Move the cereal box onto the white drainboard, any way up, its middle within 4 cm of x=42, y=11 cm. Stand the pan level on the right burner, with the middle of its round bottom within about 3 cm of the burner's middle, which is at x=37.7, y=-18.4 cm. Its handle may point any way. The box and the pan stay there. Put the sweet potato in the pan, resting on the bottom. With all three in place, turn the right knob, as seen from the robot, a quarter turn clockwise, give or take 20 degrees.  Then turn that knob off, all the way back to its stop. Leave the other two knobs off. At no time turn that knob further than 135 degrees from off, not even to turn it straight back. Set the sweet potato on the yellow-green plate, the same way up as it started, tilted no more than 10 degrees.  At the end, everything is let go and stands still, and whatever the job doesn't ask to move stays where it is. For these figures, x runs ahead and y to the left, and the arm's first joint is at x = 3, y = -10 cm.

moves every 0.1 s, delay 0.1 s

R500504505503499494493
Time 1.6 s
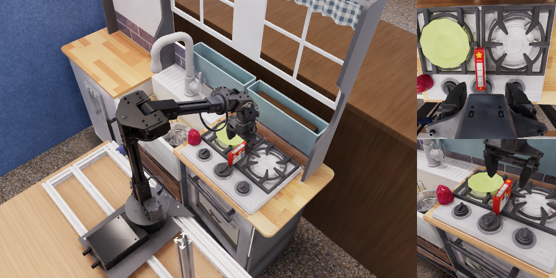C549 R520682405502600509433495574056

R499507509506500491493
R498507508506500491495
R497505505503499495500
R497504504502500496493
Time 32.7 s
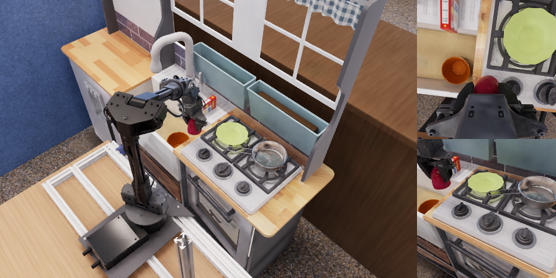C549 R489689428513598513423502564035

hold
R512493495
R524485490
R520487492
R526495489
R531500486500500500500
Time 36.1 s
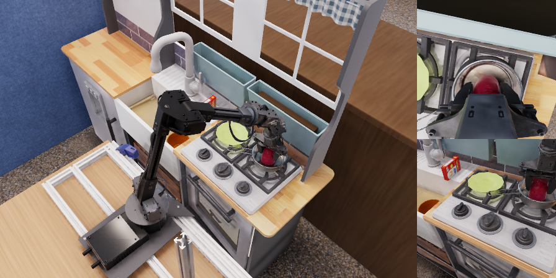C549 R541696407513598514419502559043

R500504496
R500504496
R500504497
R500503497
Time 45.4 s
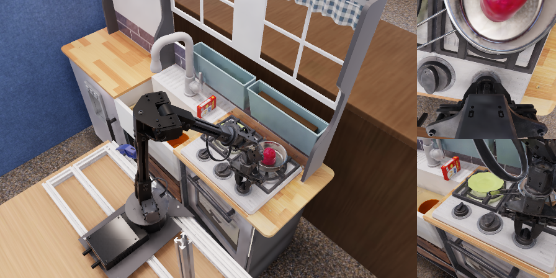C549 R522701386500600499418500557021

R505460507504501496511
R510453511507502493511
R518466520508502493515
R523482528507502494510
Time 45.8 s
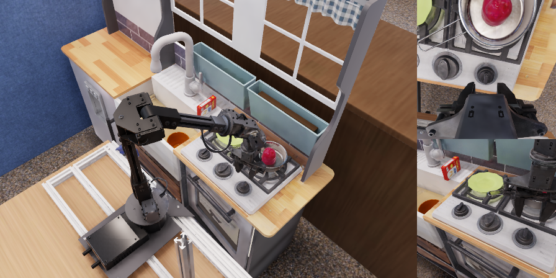C549 R524687387504600503418502557034

R522491529505501496506
R519498528505501498509
R517500526505501499508
R515501522504502499505
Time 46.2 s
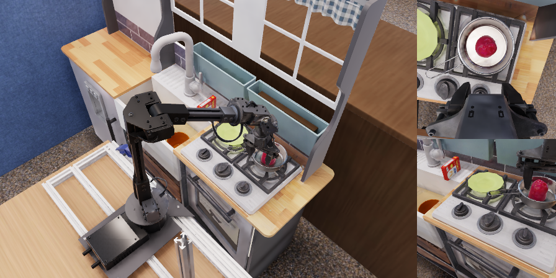C549 R533683396510599509419503558047

R512501519503502499500
R509501516503501499500
R505501512
R504502510
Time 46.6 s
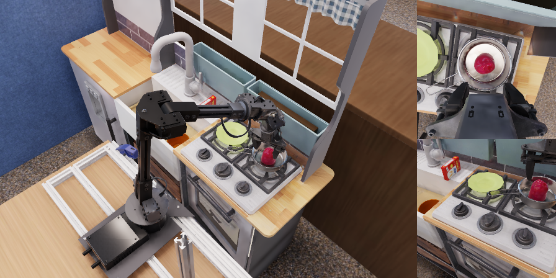C549 R537684401511599511419503558049

R505502510
R505502511
R504502510
R504503510
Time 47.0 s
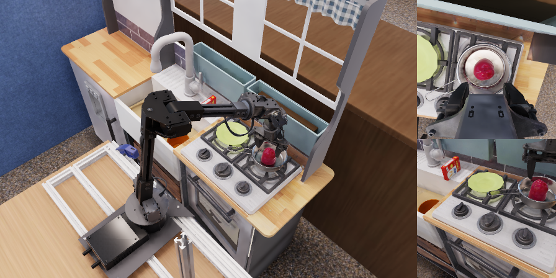C549 R539684403511599511419503558049

R505503510
R503502509
R501501507
R500500505
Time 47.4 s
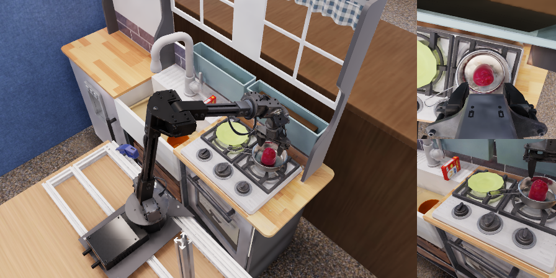C549 R541685404511599511419503558049

R499500505
R500499505
R500500504
R500500502
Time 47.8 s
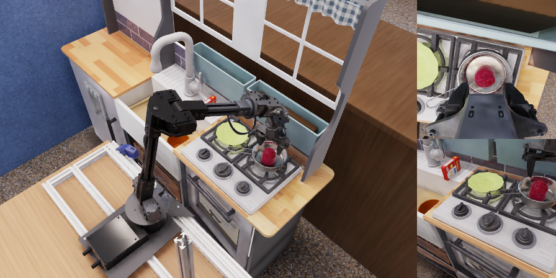C549 R540685405511599512419502559049

hold
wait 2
R500508500
R500517501
R499523499
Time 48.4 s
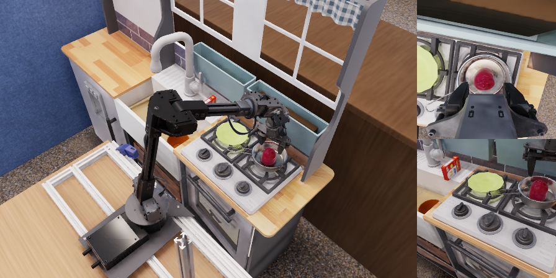C549 R542686406513598513420503560049

R497526499
R497524498
R497522498
R497513499499499501494
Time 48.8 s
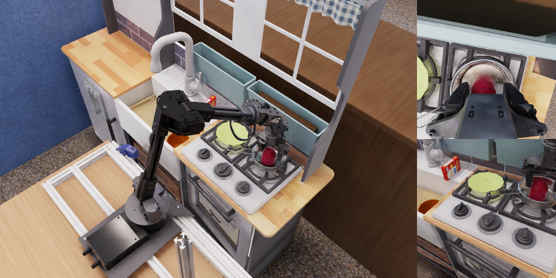C549 R542694407514598514420503561049

R497506498499500501494
R498502498500500501488
R498502499500499501488
R498501499499499501488
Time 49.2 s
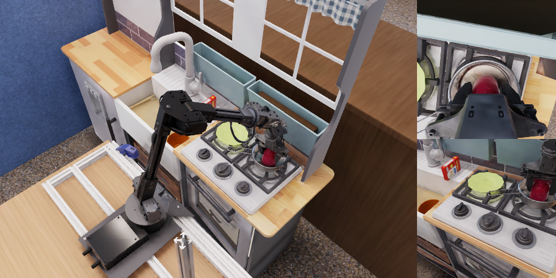C549 R542696407513598514421502561039

R498502498499499501488
R498502498499499501488
R499501498499500500488
R498501499500500500494
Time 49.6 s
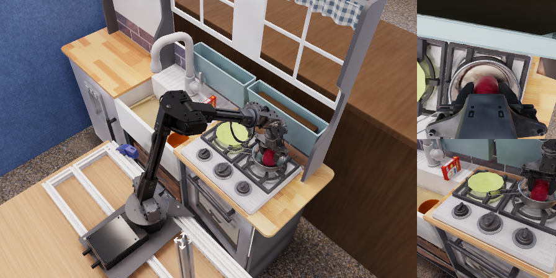C549 R542696407513598514421502561035

R499501499500500500494
R500489499500499500494
R501477499500500500504
R502464500
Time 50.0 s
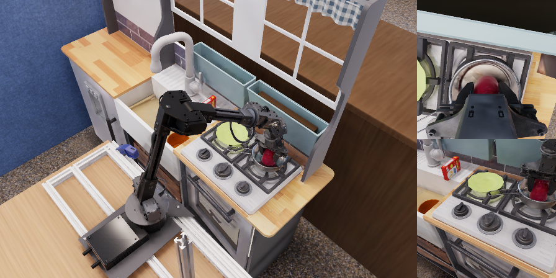C549 R541696406511599513421501561035

R504454501
R506466502501500497500
R505484501501500497500
R503494500
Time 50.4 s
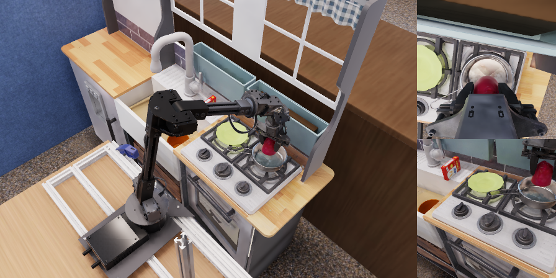C549 R540684406510599514420500560035

R503496500
R503497500
R503496500
R503496500
R501498500
hold
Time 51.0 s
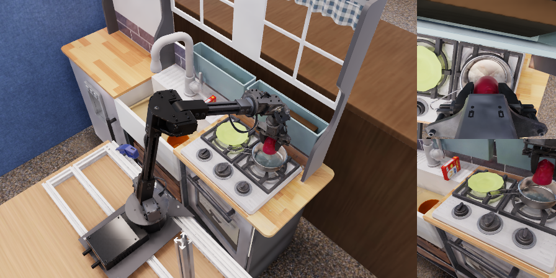C549 R541684406511598514420500560035

hold
R491501510500499500500
R479503521
R482502519500497500500
R480502521500495500500
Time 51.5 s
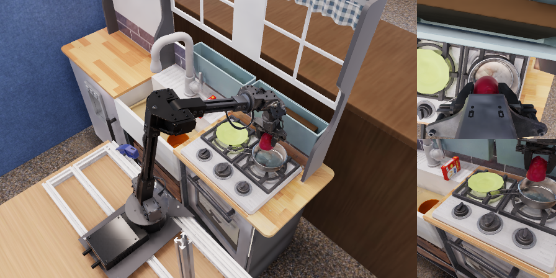C549 R538683411511598514420500560035

R476504523500497499500
R472504527500496499500
R470505530501495500500
R472506528500495500500
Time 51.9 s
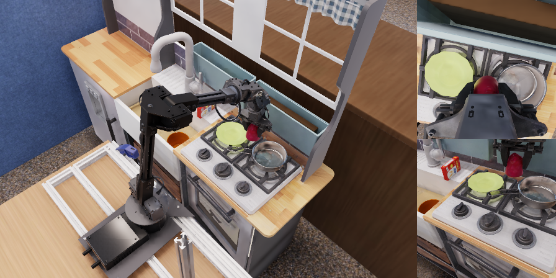C549 R529684420511598514418501557035

R473507525500496500500
R482506517500497500500
R487513510
R491518507
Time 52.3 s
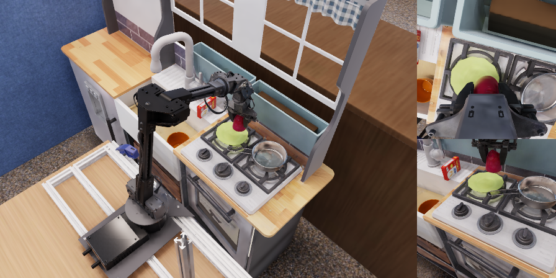C549 R521685428511598516416501554035

R491520506
R492518505
R493515504499498501500
R495512503
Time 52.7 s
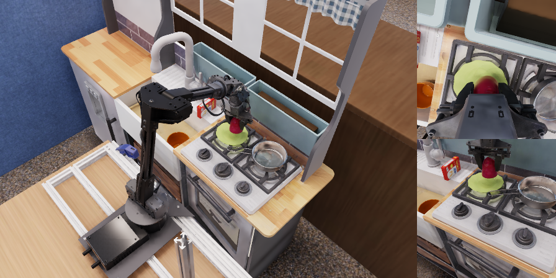C549 R519691431511598516416501554035

R496511501
R496511500
R497511500
R497511500
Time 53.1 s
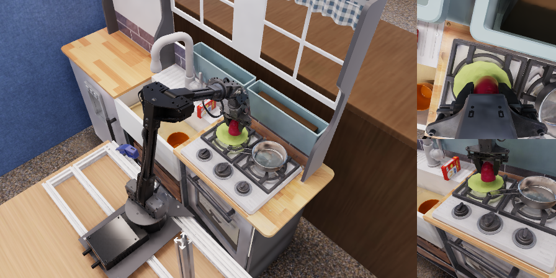C549 R519694431511598516415501553035

R497510500
R497508500500500500515
R497505500500500500515
R497504500499499500510
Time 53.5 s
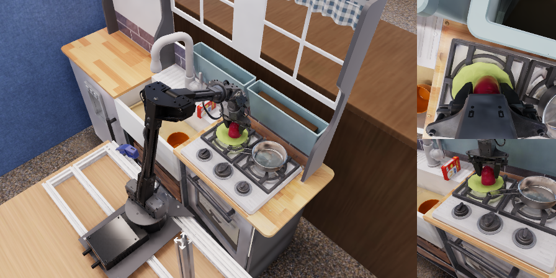C549 R519696432511598516415501553043

R497503500
R497503500
R497504499
R499503500
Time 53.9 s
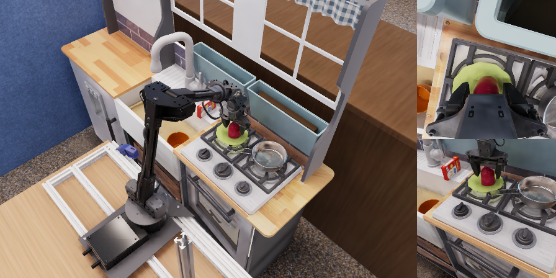C549 R518696432511598516415501553048

hold
hold
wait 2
R500486500
R499473499
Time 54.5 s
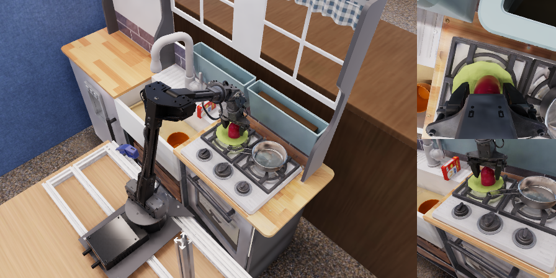C549 R518697431511598515415501553048

R495460496
R493450495
R482455488503500499505
R472464482502500499505
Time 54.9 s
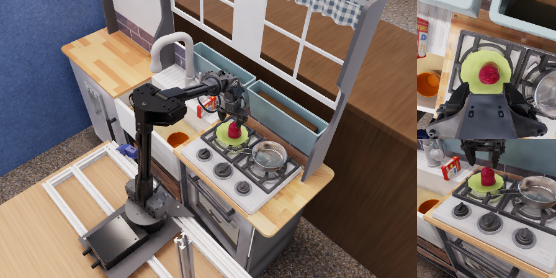C549 R515684429509599514415501553049

R475475484501500499505
R484487489
R490492492
R493494493
